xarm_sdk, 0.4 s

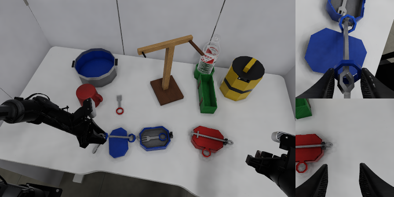R 207 -338 205, 61 -9 -79, -15 -99 0, 36. L 223 153 91, 1 -68 -73, -81 -43 39, 31. Camera 20 -46 716, 52 9 -85, 17 -98 0
right.set_servo_cartesian([207.2, -338.0, 204.9, -179.7, -38.2, -8.9])
right.set_gripper_position(305)
left.set_servo_cartesian([223.4, 152.7, 91.1, 152.1, -34.2, -45.5])
left.set_gripper_position(261)

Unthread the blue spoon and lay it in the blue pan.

right.set_servo_cartesian([207.1, -337.9, 204.8, -179.7, -38.1, -8.9])
right.set_gripper_position(308)
left.set_servo_cartesian([217.7, 180.7, 105.3, 152.7, -34.0, -46.1])
left.set_gripper_position(216)
